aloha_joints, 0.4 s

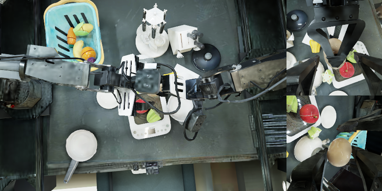R joints 13 -10 28 -26 27 -56, -53 -20 213, 3 73 -68, 4 68 73, 41. L joints -7 -2 16 2 32 -2, -57 -10 210, -8 -68 -73, -99 13 -1, 62. Camera -133 20 733, 12 -1 -99, -8 -100 0
[-0.129, -0.033, 0.283, 0.036, 0.553, -0.030, 0.99, 0.218, -0.171, 0.482, -0.447, 0.478, -0.973, 0.64]

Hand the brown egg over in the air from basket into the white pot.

[-0.168, -0.088, 0.222, 0.070, 0.686, -0.084, 0.99, 0.264, -0.368, 0.612, -0.160, 0.672, -1.429, 0.53]
